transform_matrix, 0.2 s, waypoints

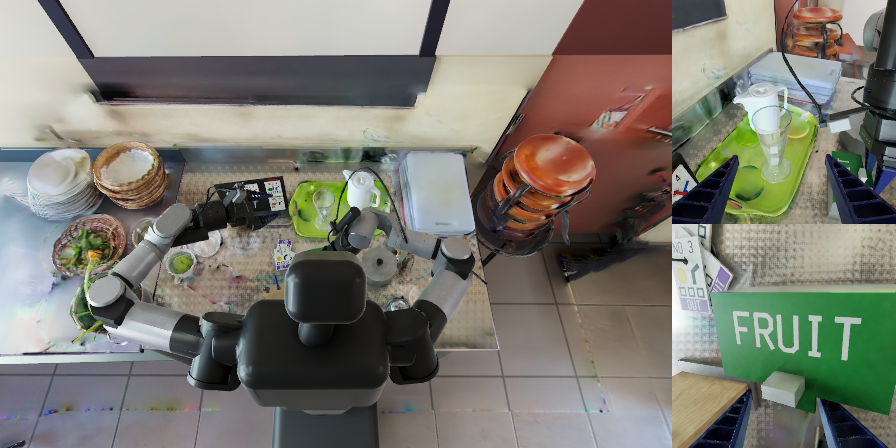R 321 -25 73, -2 43 -90, 18 -89 -43, 53. L 443 139 294, 38 -89 -25, -92 -39 0, 72. Camera -162 -31 1309, 47 -2 -88, -1 -100 2
right matrix: 0.984 0.177 -0.020 0.321 0.168 -0.888 0.429 -0.025 0.058 -0.425 -0.903 0.073; gripper: 0.053
left matrix: 0.093 -0.922 0.376 0.443 -0.231 -0.388 -0.893 0.139 0.969 -0.004 -0.248 0.294; gripper: 0.072

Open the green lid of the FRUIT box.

right matrix: 0.984 0.176 -0.019 0.321 0.167 -0.888 0.429 -0.022 0.058 -0.425 -0.903 0.066; gripper: 0.054
left matrix: 0.093 -0.922 0.375 0.442 -0.230 -0.386 -0.893 0.139 0.969 -0.003 -0.248 0.294
